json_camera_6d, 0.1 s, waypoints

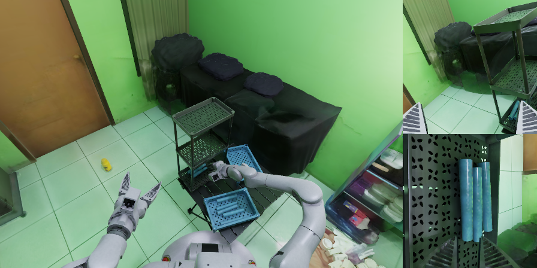R 52 228 1346, -44 9 89, -40 -91 -11, 26. L -224 178 798, 5 -44 90, 94 32 10, 119. Camera 1187, 2 -70 -72
{"right": {"position": [0.052, 0.228, 1.346], "rotation": [-0.801, 0.407, -0.439, -0.402, -0.909, -0.110], "gripper": 0.026}, "left": {"position": [-0.224, 0.178, 0.798], "rotation": [0.330, -0.841, -0.428, 0.943, 0.318, 0.101], "gripper": 0.119}}

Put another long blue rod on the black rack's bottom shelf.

{"right": {"position": [0.066, 0.233, 1.331], "rotation": [-0.801, 0.415, -0.431, -0.413, -0.905, -0.104], "gripper": 0.029}, "left": {"position": [-0.224, 0.178, 0.798], "rotation": [0.330, -0.841, -0.428, 0.943, 0.318, 0.101], "gripper": 0.119}}
